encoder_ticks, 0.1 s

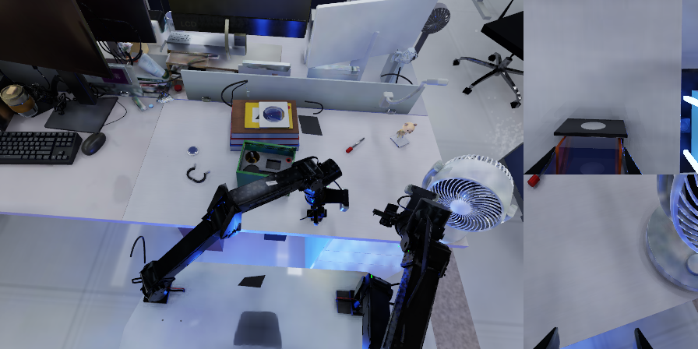R joints -23 35 48 -54 -3 0, 201 -376 207, 66 -25 -71, -36 -93 0, 44. L joints -57 146 139 -65 9 36, 277 -183 50, -2 -33 -94, -100 7 0, 38. Camera -137 9 932, 52 1 -85, 5 -100 2
1784,2450,2589,1428,2016,2044,44,1400,3713,3635,1304,2145,2454,38

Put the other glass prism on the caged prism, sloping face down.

1784,2450,2589,1428,2016,2044,44,1401,3706,3613,1321,2145,2453,27
